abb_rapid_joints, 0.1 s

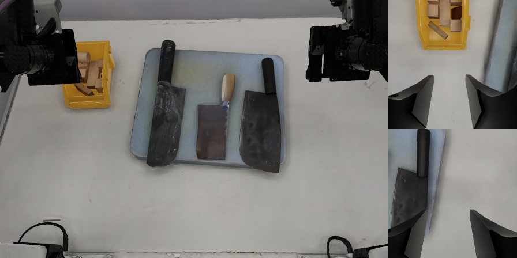R joints 9 89 77 -39 4 9, 386 -249 204, 62 4 -78, 6 -100 0, 59. L joints -2 87 76 -40 -3 -1, 386 302 205, 62 4 -78, 6 -100 0, 49. Camera 1 8 736, 43 3 -90, 1 -100 -3
T_ROB_R: MoveAbsJ [8.6,89.0,77.1,-39.4,4.3,8.6], vmax, fine, tool0;
T_ROB_R: g_MoveTo 59.3;
T_ROB_L: MoveAbsJ [-2.3,86.7,76.5,-39.6,-3.2,-0.6], vmax, fine, tool0;
T_ROB_L: g_MoveTo 48.6;

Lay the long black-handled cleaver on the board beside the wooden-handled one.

T_ROB_R: MoveAbsJ [7.6,87.5,78.0,-40.8,3.5,7.6], vmax, fine, tool0;
T_ROB_R: g_MoveTo 60.0;
T_ROB_L: g_MoveTo 48.5;
